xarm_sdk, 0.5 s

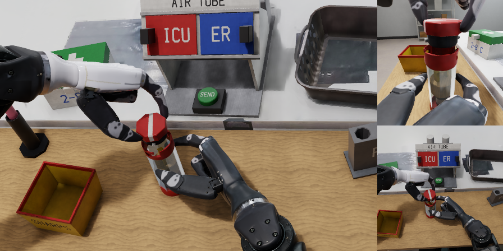R 437 72 53, 5 99 -9, 100 -5 -2, 41, tips 8 88 167, 8 148 177, -5 102 119, -25 104 120, -43 106 119. L 440 72 130, -22 -36 -91, 86 -50 -1, 40, tips -17 84 166, -18 146 177, -2 100 118, 18 103 120, 36 106 119. Camera 18 -210 693, 58 31 -76, 22 -95 -22
right.set_servo_cartesian([437.4, 71.6, 52.9, -169.4, -84.6, 76.6])
right.set_gripper_position(377)
right.move_thumb(8.2, 87.8, 166.9)
right.move_index(7.5, 147.8, 176.9)
right.move_middle(-5.5, 101.7, 118.8)
right.move_ring(-24.8, 104.3, 120.2)
right.move_little(-43.5, 106.4, 119.0)
left.set_servo_cartesian([440.5, 71.8, 129.7, -179.4, 24.6, 60.1])
left.set_gripper_position(356)
left.move_thumb(-17.3, 83.8, 165.9)
left.move_index(-17.9, 146.4, 176.8)
left.move_middle(-1.6, 99.7, 118.0)
left.move_ring(17.5, 103.3, 120.2)
left.move_little(36.1, 105.9, 119.4)

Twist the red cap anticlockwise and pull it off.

right.set_gripper_position(0)
right.move_index(7.5, 147.7, 176.9)
left.set_servo_cartesian([479.2, 111.8, 124.1, -179.0, 26.9, 61.1])
left.set_gripper_position(0)
left.move_thumb(-17.4, 83.7, 165.9)
left.move_index(-17.9, 146.3, 176.8)
left.move_middle(-1.6, 99.8, 118.0)
